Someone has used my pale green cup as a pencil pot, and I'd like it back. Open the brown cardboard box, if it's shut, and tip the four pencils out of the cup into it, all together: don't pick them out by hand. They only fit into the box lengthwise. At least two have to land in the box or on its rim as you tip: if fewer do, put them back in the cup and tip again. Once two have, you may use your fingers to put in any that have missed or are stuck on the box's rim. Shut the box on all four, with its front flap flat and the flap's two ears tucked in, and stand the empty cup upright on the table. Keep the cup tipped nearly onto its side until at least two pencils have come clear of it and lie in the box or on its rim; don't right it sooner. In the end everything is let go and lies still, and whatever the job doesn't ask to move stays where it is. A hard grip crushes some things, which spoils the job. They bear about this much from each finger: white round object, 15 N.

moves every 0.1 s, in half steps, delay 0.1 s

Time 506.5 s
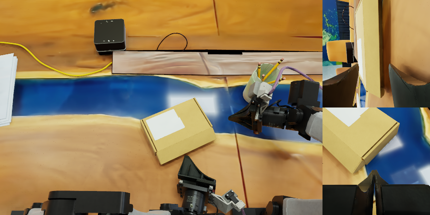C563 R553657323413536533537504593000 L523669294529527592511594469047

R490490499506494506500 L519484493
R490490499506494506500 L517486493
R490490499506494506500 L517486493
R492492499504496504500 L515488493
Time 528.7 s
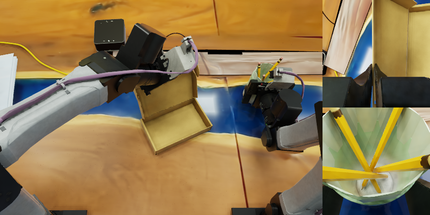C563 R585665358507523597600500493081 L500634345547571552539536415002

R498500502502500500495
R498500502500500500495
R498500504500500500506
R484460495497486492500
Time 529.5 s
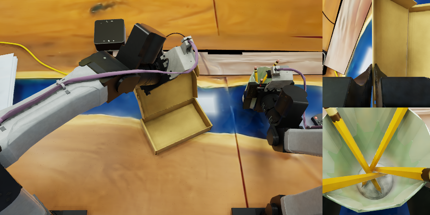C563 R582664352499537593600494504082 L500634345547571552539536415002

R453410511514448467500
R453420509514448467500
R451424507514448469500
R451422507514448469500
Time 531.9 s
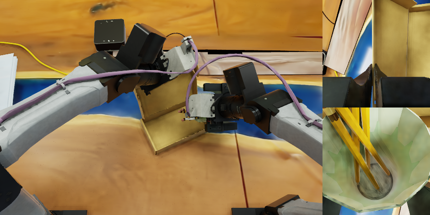C563 R544655331467585542494454588082 L500634345547571552539536415002

R481480515529508458500
R485480517529510460500
R489476517528512466500
R492470522528512472500
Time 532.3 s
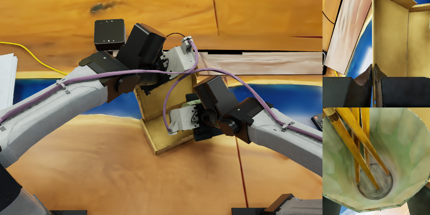C563 R538658329484586548480449584082 L500634345547571552539536415002

R498464524525512482500
R496462524523510486500
R492462522523508486500
R485464519523506486500
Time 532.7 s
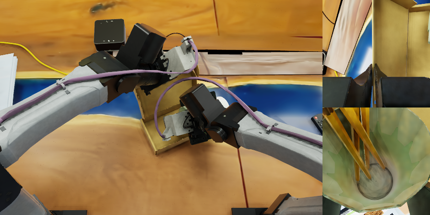C563 R538659329495584553474447581082 L500634345547571552539536415002

R483464519523506484500
R485462521523508488500
R490460523521508493500
R494460522518508497500
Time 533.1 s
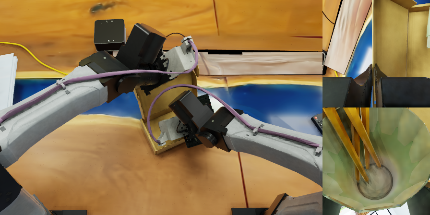C563 R536660328501582557469446578082 L500634345547571552539536415002

R496460522516508499500
R494460522514506501500
R492462522514506501500
R492462522514506501500
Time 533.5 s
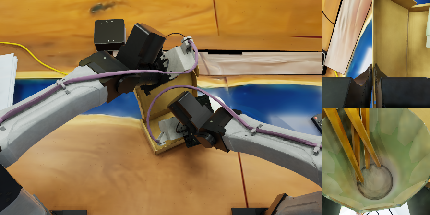C563 R536659329503581558469445578082 L500634345547571552539536415002

R497470516512504501500
R501482508506504498500
R502492502
R500494502
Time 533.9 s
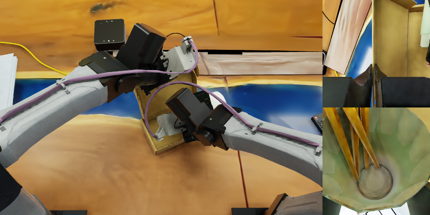C563 R535655331504578562471441576082 L500634345547571552539536415002

hold
hold
hold
R488498493507498484500
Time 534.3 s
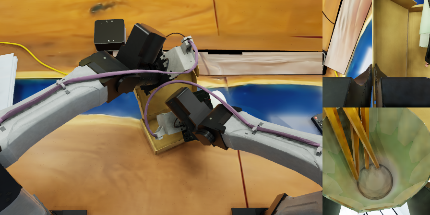C563 R535655331504578563471441575082 L500634345547571552539536415002

R479494491514500469500
R471494488519500457500
R477490490525504454500
R473480490529506454500
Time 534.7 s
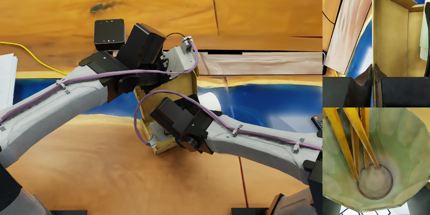C563 R529655329514574566459443572082 L500634345547571552539536415002

R463472487531506452500
R463468489531506460500
R468468492530506466500
R478468492530506472500
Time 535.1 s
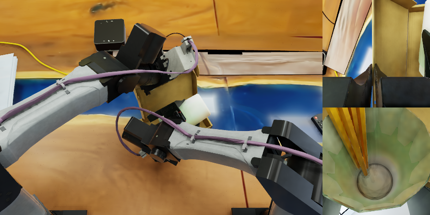C563 R521653325530561573444449566082 L500634345547571552539536415002

R478470494528506474500
R488478497521504481500
R496486502517504491500
R506490502512502495500
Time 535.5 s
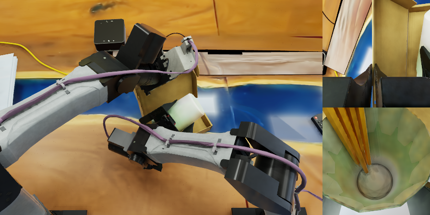C563 R517650324538551577439450562082 L500634345547571552539536415002

R508492503510502495500
R523482510509500491500
R537472515507500488500
R551462518507500484500
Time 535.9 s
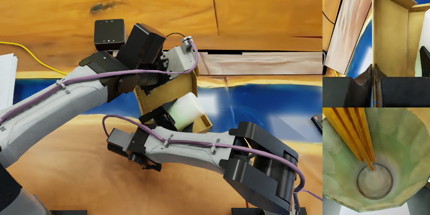C563 R517649324538548579440448561082 L500634345547571552539536415002

R563454520505500484500
R568448525505500486500
R568448525505498486500
R576468525501498488500
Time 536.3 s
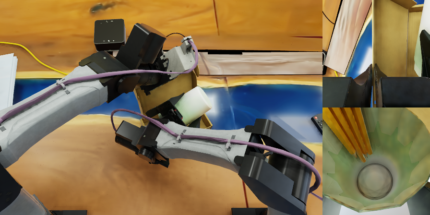C563 R523645328539545580439447560082 L500634345547571552539536415002

R582486526497498490500
R588500526493498491500
R589506524488496493500
R587512524486494495500
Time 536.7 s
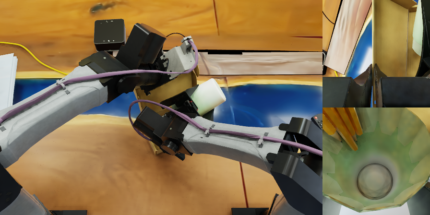C563 R533643333539544581442443559082 L500634345547571552539536415002

R585516524484494495500
R577518519484492495500
R567520515484492495500
R553518512486492497500
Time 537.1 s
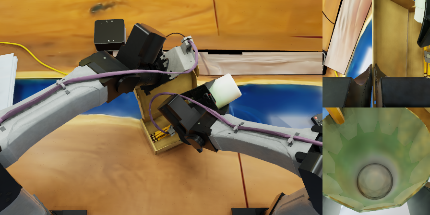C563 R545645338538547580445443560082 L500634345547571552539536415002

R536514504488492497500
R530514502490492497500
R530512502492494499500
R534512502492496501500
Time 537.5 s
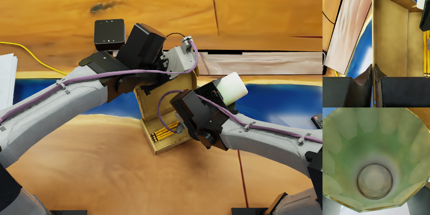C563 R550646341537550578443445562082 L500634345547571552539536415002

R532510500494496502500
R528510500494494502500
R526510500494494502500
R526510500494496502500
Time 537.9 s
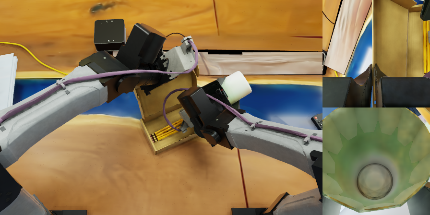C563 R553647342536552578444445562082 L500634345547571552539536415002

R522508498496496502500
R518506495
R515506493
R513504493
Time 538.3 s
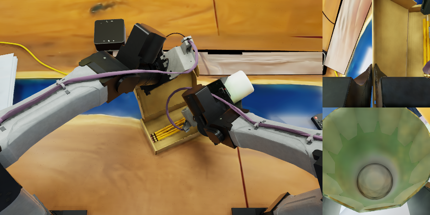C563 R555648343535553577444446563082 L500634345547571552539536415002

R513504491
R513504491
R508504495
R504502498
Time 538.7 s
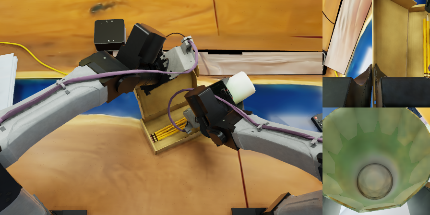C563 R556648342535553577444446562082 L500634345547571552539536415002

hold
hold
hold
hold
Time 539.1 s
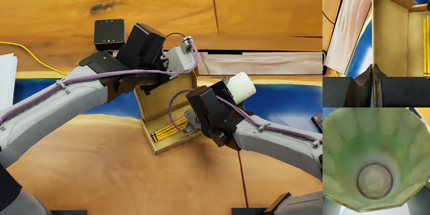C563 R557648342534554577443446562082 L500634345547571552539536415002

hold
R510496501493500516500
R518492499486502531500
R522486502483502543500
R511480509486500553500
R499474516488500559500
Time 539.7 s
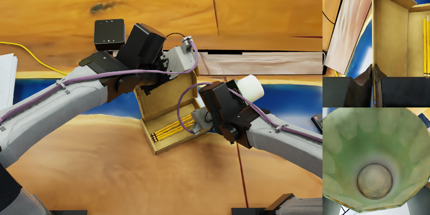C563 R563649340530564571450447569082 L500634345547571552539536415002

R495474518488500561500
R491476519492500562500
R489480519494502560500
R489482519496506560500
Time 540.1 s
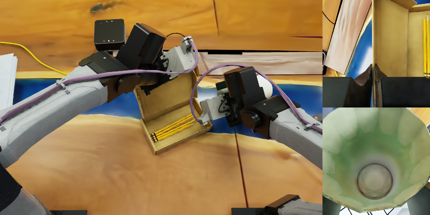C563 R568647340515575564468442575082 L500634345547571552539536415002

R487482521500508558500
R486484523506514559500 L502504496
R486484525508516557500 L505510490
R486486527512520557500 L509506479506500502498
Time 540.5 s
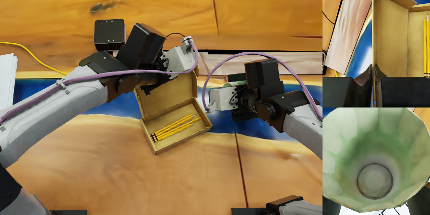C563 R571647342502578562489438578082 L500634345548571552539536415002

R488490525512524555500 L515502463510500507498
R491496521514526555500 L524498448513500509498
R493506516510528553500 L524500442517500511498
R495516510508528553500 L522508437519498513498
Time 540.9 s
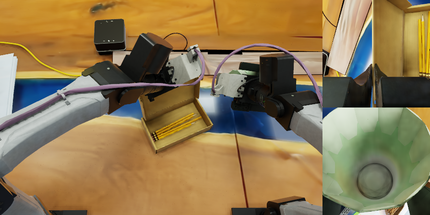C563 R573646346495571570515431571082 L503633340547568556537542417002

R495518510506526553500 L521512435521496513498
R495518510506526555500 L521516433523494516498
R493518512508526555500 L519520435523492516498
R493518512508526555500 L516528437525492516498
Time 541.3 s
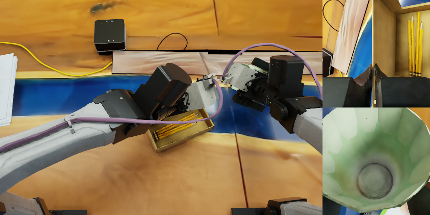C563 R577647348494564577542432560082 L510633328545563563533554422002

R493522512506526555500 L514534439525492516498
R493522512506526555500 L512542441525492516498
R493524514506526555500 L510546445525490516498
R493530512504526554500 L510560449525490518498
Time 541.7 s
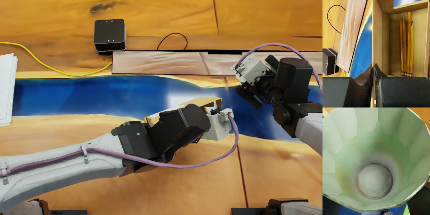C563 R579647351495555584565438544082 L515637318542556571530565430002

R495534512502526554500 L510574449527490520498
R495536514502524556500 L505594454526490524498
R495534516504524556500 L499602458524490526498
R495532514504524556500 L492600469524490526498
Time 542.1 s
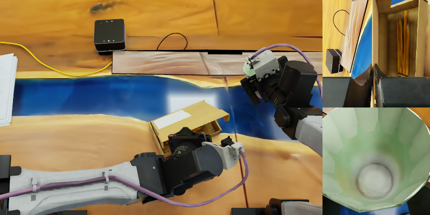C563 R582649353498547588583452527082 L520643308541547579529575441002

R493532514504524554500 L488596477522490526498
R495532514504524554500 L483588483520492525498
R497532516506526555500 L483582487520494525498
R499534514506526555500 L481574491518494525498
